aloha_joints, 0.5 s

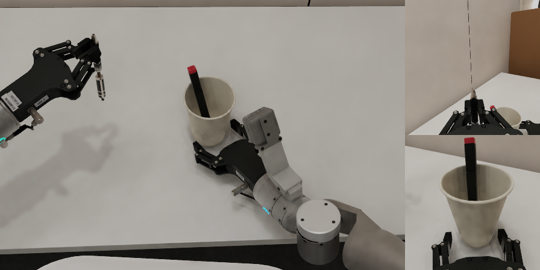R joints 60 33 -99 -80 67 -16 -18, 543 3 30, 75 59 -30, 62 -78 0, 72. L joints -56 65 76 -91 -75 -28 -20, 543 185 248, 71 -70 10, -70 -71 0, 10. Camera 55 -6 855, 51 4 -86, 7 -100 0
[-0.969, 1.132, 1.325, -1.588, -1.303, -0.486, -0.351, 0.14, 1.043, 0.571, -1.726, -1.388, 1.167, -0.279, -0.316, 0.99]

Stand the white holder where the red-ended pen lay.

[-0.969, 1.132, 1.325, -1.588, -1.303, -0.486, -0.351, 0.00, 1.057, 0.501, -1.709, -1.295, 1.196, -0.259, -0.279, 0.90]
